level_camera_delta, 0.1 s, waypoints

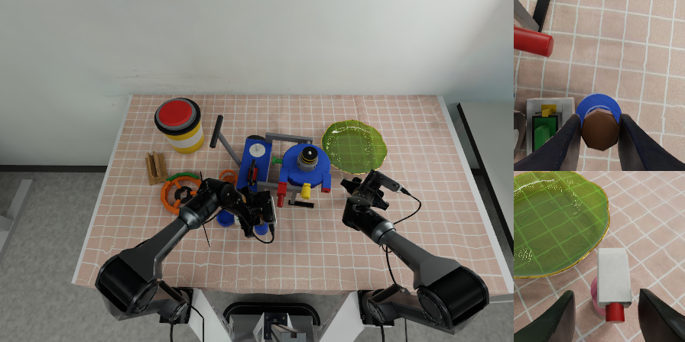R 332 808 371, 44 65 61, 81 1 -59, 44. L -10 795 263, 41 91 0, 9 -4 -100, 26. Camera 947, -2 88 47, 100 2 0

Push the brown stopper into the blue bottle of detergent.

R499487494501500499501 L430469504505480496474
